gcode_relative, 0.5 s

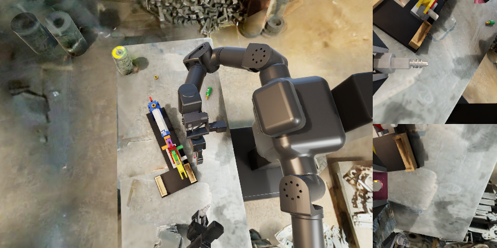R 293 50 222, 0 60 -80, -17 79 59, 35. L 313 288 167, -19 -62 -76, -74 60 -30, 26. Camera 364 209 1220, -4 -31 -95, -99 12 0

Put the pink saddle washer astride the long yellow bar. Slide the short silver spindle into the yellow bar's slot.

T1 G91 G1 X22.8 Y-1.2 Z12.6 A-1.5 B25.6 C-17.8 S0.0
T2 G91 G1 X9.6 Y-32.7 Z-8.4 A-16.5 B14.7 C20.1 S0.0
